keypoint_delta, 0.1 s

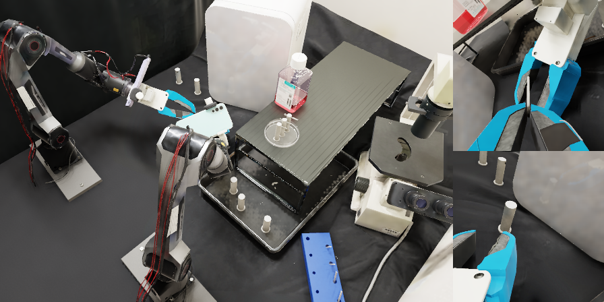R -40 860 789, -4 43 90, 95 -27 17, 33. L -108 795 777, 91 37 -18, -37 58 -72, 2. Camera 904, 0 79 62, 100 0 0

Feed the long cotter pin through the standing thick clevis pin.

R504501514493484507507502498 L493511515504496510498508508
